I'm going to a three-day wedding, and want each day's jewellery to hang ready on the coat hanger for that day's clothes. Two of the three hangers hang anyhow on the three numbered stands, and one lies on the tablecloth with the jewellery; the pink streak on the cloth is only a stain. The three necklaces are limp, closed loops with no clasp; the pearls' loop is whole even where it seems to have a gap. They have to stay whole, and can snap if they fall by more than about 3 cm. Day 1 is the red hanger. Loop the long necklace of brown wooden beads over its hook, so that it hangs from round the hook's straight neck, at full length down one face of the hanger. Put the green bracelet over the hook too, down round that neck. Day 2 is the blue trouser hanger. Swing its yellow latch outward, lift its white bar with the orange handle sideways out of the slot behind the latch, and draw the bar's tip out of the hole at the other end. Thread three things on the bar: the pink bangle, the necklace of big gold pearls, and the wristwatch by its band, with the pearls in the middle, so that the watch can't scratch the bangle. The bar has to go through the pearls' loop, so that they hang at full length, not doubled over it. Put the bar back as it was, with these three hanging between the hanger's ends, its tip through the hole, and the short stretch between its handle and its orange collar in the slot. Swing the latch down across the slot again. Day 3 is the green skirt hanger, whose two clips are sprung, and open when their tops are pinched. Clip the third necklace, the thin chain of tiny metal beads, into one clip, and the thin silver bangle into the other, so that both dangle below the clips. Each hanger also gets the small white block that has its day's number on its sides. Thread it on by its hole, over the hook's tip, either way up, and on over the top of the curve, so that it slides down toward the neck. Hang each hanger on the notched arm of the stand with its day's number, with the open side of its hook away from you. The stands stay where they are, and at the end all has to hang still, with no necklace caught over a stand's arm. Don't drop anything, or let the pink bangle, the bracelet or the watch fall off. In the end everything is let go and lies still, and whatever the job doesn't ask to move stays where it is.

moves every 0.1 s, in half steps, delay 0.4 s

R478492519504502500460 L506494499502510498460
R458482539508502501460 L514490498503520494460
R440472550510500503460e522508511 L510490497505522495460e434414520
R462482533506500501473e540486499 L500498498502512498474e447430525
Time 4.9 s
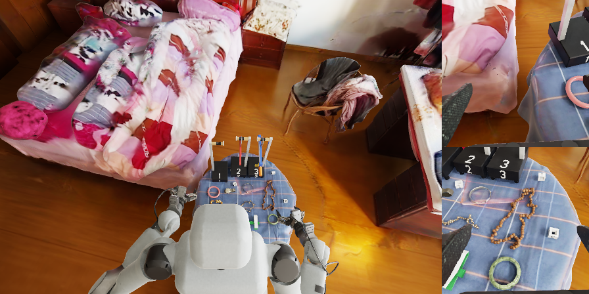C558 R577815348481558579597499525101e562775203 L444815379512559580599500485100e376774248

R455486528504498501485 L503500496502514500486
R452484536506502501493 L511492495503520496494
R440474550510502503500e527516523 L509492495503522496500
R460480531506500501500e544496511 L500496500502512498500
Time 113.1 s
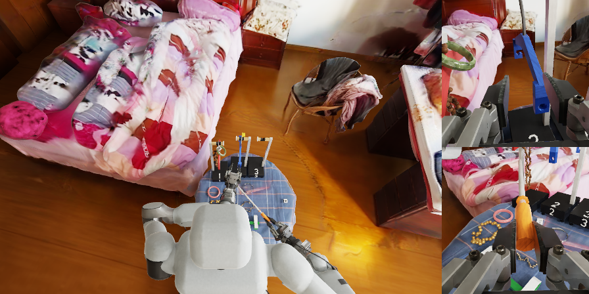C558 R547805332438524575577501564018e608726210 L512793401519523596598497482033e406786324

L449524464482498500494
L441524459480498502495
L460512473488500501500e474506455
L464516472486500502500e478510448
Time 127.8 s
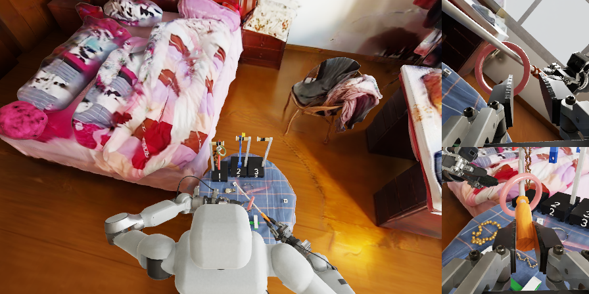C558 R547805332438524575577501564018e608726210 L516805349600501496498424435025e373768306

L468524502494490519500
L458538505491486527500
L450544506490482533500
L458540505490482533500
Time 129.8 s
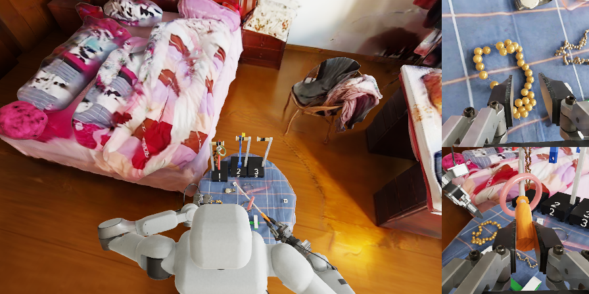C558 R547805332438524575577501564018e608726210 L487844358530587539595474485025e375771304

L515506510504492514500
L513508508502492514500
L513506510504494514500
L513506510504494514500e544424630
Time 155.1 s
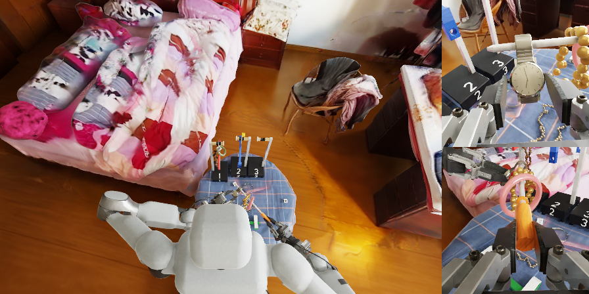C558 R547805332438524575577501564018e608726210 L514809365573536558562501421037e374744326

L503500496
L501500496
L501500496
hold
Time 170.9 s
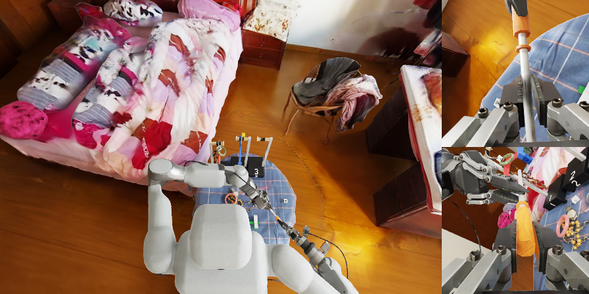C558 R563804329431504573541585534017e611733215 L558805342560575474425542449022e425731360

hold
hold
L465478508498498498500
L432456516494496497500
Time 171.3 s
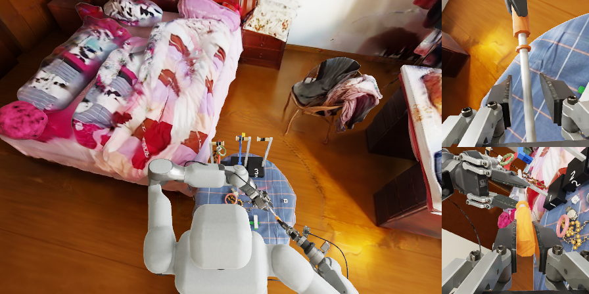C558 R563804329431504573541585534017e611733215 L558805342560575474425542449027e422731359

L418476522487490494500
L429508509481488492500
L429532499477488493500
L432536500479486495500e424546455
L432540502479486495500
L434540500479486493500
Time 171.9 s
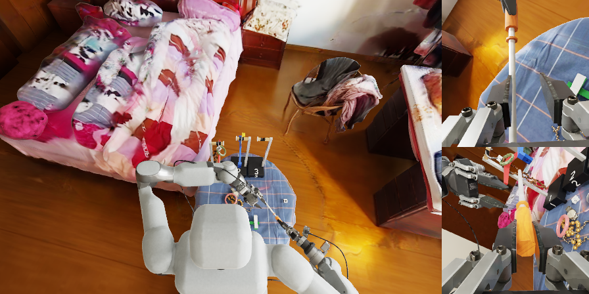C558 R563804329431504573541585534017e611733215 L545801344565570471430541442027e409732355

L434544506481484496500
L435546510484484498500
L437544510484486498500
L438550518484484500500
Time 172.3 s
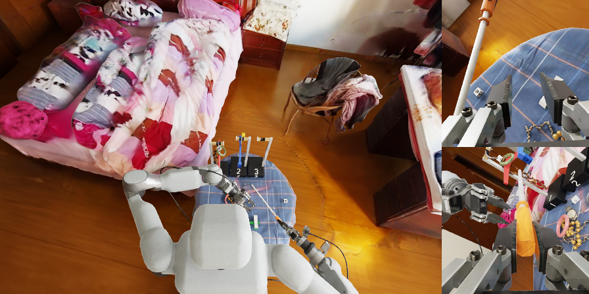C558 R563804329431504573541585534017e611733215 L533808344571562467437536431027e395739347

L440554521486484502500
L442554521488484503500
L445556527491484505500
L449558530495484507500e480520470
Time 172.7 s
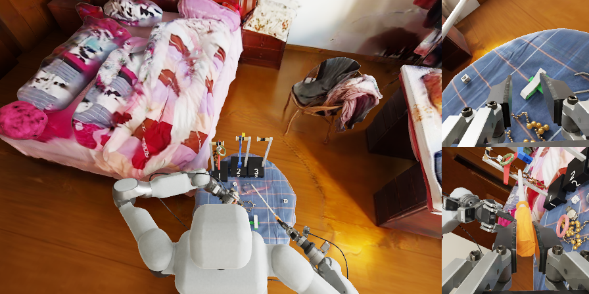C558 R563804329431504573541585534017e611733215 L521816346576557468445529421027e385743338

L452560532495484509500e483520474
L458560537497484510500
L463560545502484514500
L467556540502486514500
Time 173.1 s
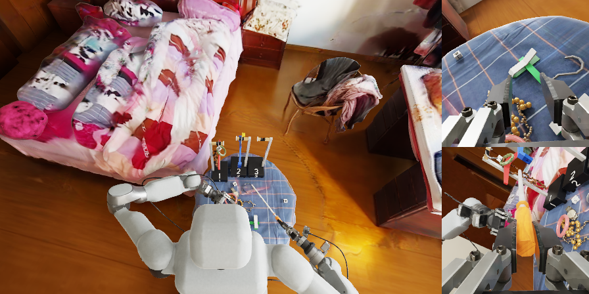C558 R563804329431504573541585534017e611733215 L511826351577557473453523415027e381746333

L477538523501492510500
L484534520503494510500
L491530521503494510500
L489530522503494510500
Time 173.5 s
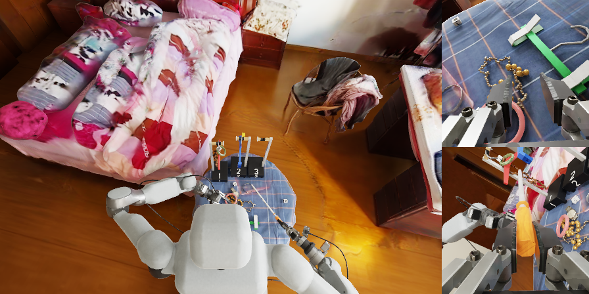C558 R563804329431504573541585534017e611733215 L504837358575563480460520410027e380748331

L490526517503494508500
L492522513503496506500
L493518511501498506500
L493516511501498506500
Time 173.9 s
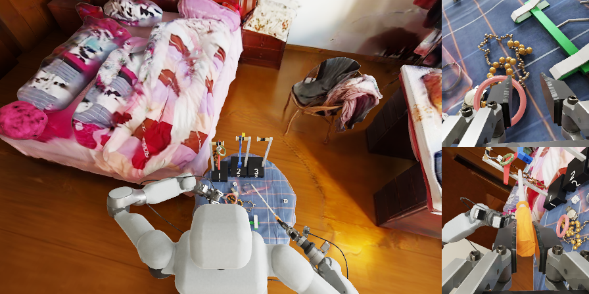C558 R563804329431504573541585534017e611733215 L502842363572568485463520409027e380749332

L493514511501496506500
L491514511502496504500
L493514511502498504500
L495510505
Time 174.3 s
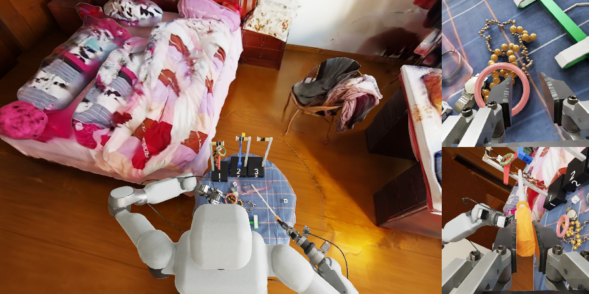C558 R563804329431504573541585534017e611733215 L501846365570570487464519409027e381749332

L496506500
L496504500
L496504500
L496504500
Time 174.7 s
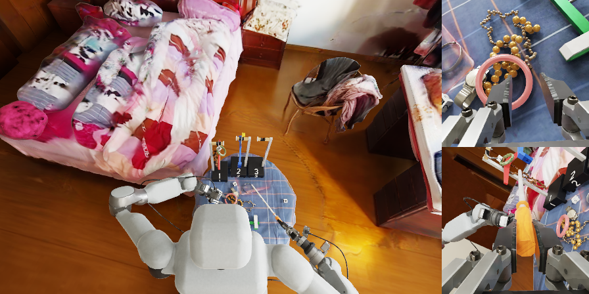C558 R563804329431504573541585534017e611733215 L500847367569572489465520409027e382750333

L496504500
L496504500
hold
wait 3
L510516497
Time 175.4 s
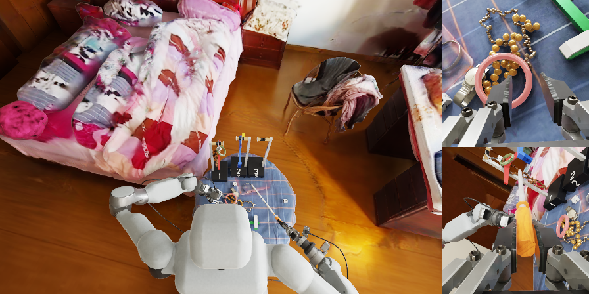C558 R563804329431504573541585534017e611733215 L500848367568572489465520408027e382750333

L520532496
L515526494
L511524495
L512524499
L515526494
L508516497
L504512500
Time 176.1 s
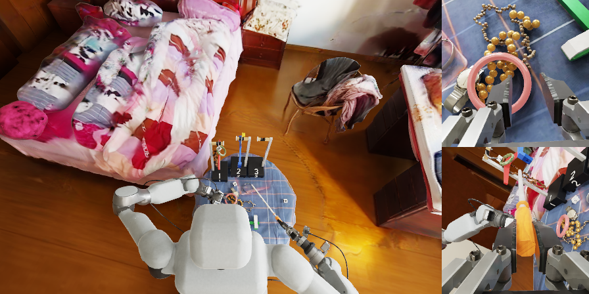C558 R563804329431504573541585534017e611733215 L502853367568573490465520408027e385753334

L502514500
L502516498
L502516498
L504516500
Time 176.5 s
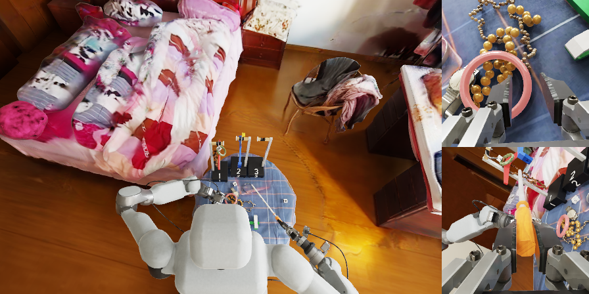C558 R563804329431504573541585534017e611733215 L504856366568573490465520408027e387755335

L504516500
L502510500500500500472
L500502498500500500472
L502498500500500500482
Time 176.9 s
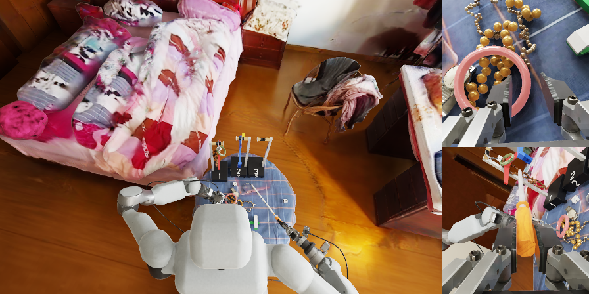C558 R563804329431504573541585534018e611733215 L504859366568573489465520408027e388756335

L502498500500500500490
L502498500500500500490
L502498500500500498490
hold
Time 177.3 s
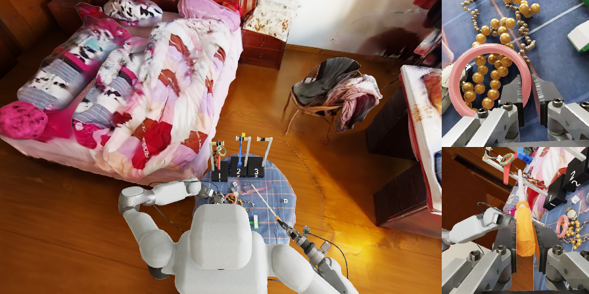C558 R563804329431504573541585534017e611733215 L504861366568573489465519408010e388757335

hold
hold
hold
L496452500
L490404501498498500490
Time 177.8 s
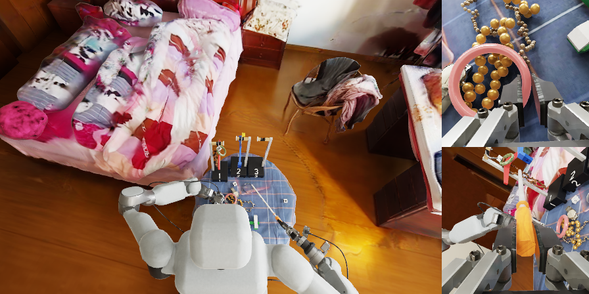C558 R563804329431504573541585534018e611733215 L504861366568573489465520408010e388756335

L490378503489490493490
L496380497480482488490
L491402489476478489490
L497410490474478487490e461490460
L501418492472478485490e472500465
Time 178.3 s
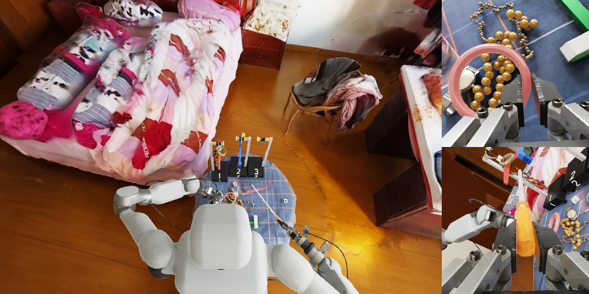C558 R563804329431504573541585534017e611733215 L503846365570571488468516406010e383751333

L505424495472480485490
L510432497470482486490
L512434501470482484490
L517442504470484484490
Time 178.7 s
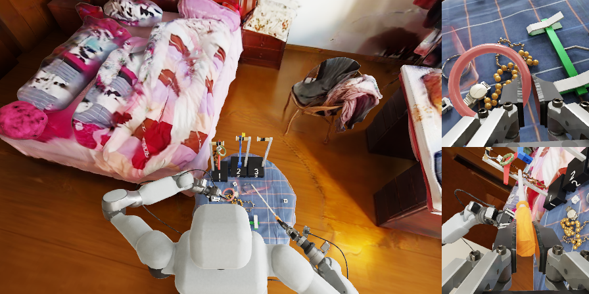C558 R563804329431504573541585534018e611733215 L503828363578562487485498401010e376747327

L519446506470486482490
L526450511470488482490
L530456512468488482490
L538460515469490480490e521536507
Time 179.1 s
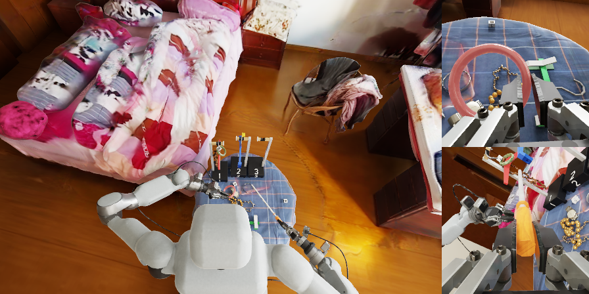C558 R563804329431504573541585534018e611733215 L505815362586549485496477403010e373748324

L540466517469492478490e528542511
L545468523467494476490
L545472525469494478490
L546480527471496479490
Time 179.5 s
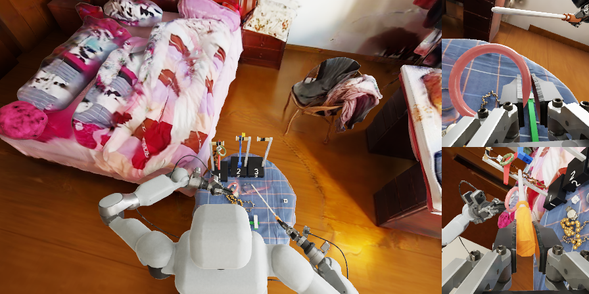C558 R563804329431504573541585534018e611733215 L513804365594530483499454411010e376753325

L539486521475498481490
L533492520482498484490
L518498514491498493490
L515496510491498493490
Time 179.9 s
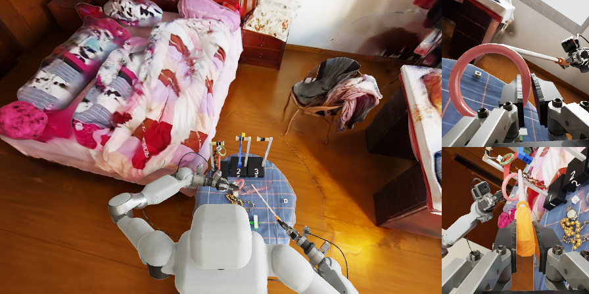C558 R563804329431504573541585534018e611733215 L521798368597513482493438422010e382759327

L518492512491498491490
L519494508491500491490
L515494508491500493490
L513494508493500495490
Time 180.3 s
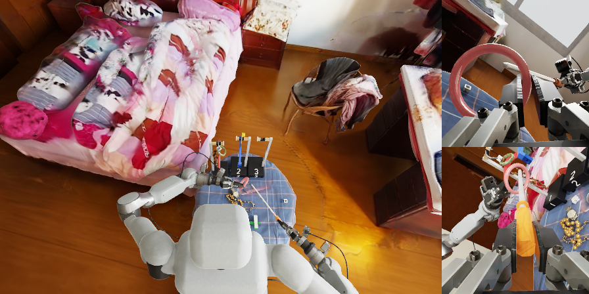C558 R563804329431504573541585534018e611733215 L526797372598504482490431428010e388764330

L513496506493500495490
L515494506493500493490e518520498
L511496505493500495490e516520496
L506498503
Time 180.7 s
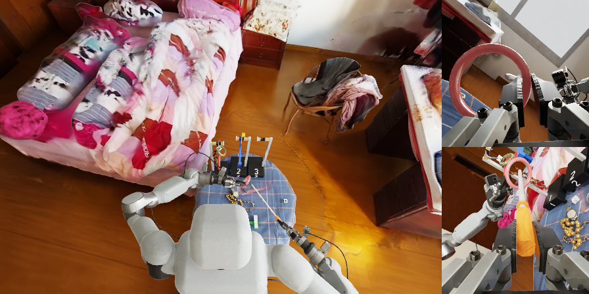C558 R563804329431504573541585534018e611733215 L529796373598498483486428432010e391767331

hold
hold
hold
hold
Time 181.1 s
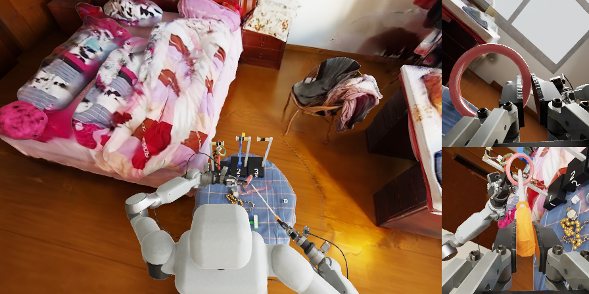C558 R563804329431504573541585534018e611733215 L531795374598494483484426435010e394770331

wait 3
L517500478
L535502455
L543500438
L540502435
L538502435
L538502435
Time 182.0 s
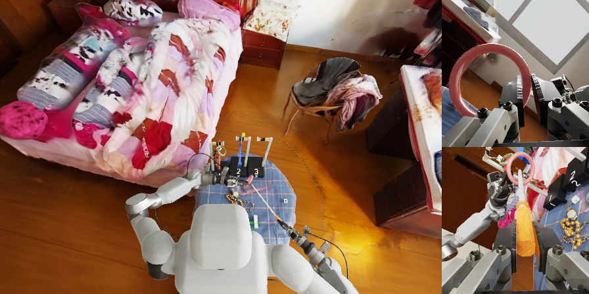C558 R563804329431504573541585534018e611733215 L534795371598494483485426435010e394771330

L538502435
L538502435e507528479
L538502435e509530477
L539498439
